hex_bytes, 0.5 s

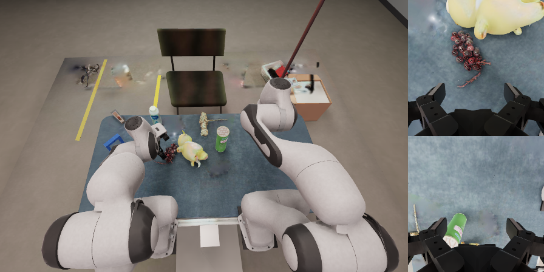R 246 792 487, -2 100 3, 7 3 -100, 85. L -235 933 457, 9 99 13, 64 4 -77, 85. Camera 1109, 0 86 51, 100 0 0

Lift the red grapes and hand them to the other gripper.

80080080080080080000280581BB028A79133FD000
